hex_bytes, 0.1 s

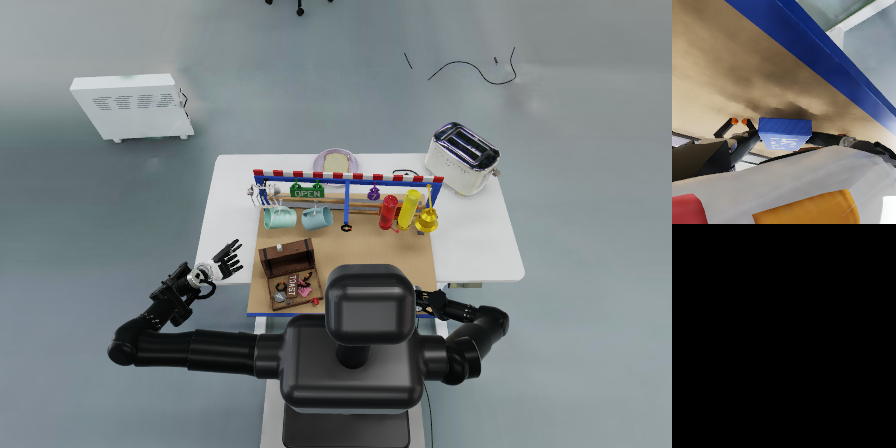R 47 1275 452, -37 69 63, -75 18 -64, 37, tips -45 115 189, -51 179 199, -51 123 149, -71 125 142, -93 128 136. L -318 1092 567, 50 -16 85, -6 97 22, 48, tips -1 128 173, 3 199 184, 17 140 131, 32 150 122, 53 158 115. Camera 1299, 0 86 51, 100 0 0

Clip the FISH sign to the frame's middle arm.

7C17F17B88017FE7F6FFF8008008008008008008008008008008008008008008008008008008008008006CD800800800800800800800800800800800800800800800
